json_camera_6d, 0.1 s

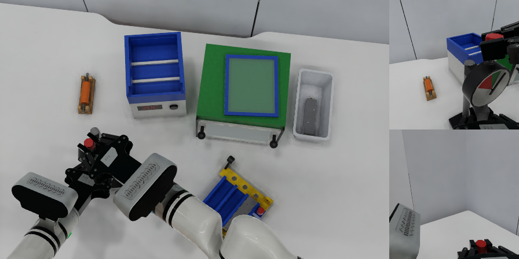R -179 26 835, -76 -46 46, 61 -75 25, 17. L -183 72 949, 30 -54 78, 93 36 -11, 22. Camera 1025, 0 -32 -95
{"right": {"position": [-0.179, 0.026, 0.835], "rotation": [-0.236, -0.471, -0.850, 0.607, -0.755, 0.250], "gripper": 0.017}, "left": {"position": [-0.183, 0.072, 0.949], "rotation": [0.218, -0.762, -0.610, 0.927, 0.357, -0.115], "gripper": 0.022}}

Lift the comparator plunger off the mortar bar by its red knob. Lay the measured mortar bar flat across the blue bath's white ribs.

{"right": {"position": [-0.179, 0.023, 0.825], "rotation": [-0.234, -0.472, -0.850, 0.606, -0.755, 0.252], "gripper": 0.000}, "left": {"position": [-0.183, 0.072, 0.949], "rotation": [0.217, -0.762, -0.610, 0.927, 0.356, -0.115], "gripper": 0.000}}
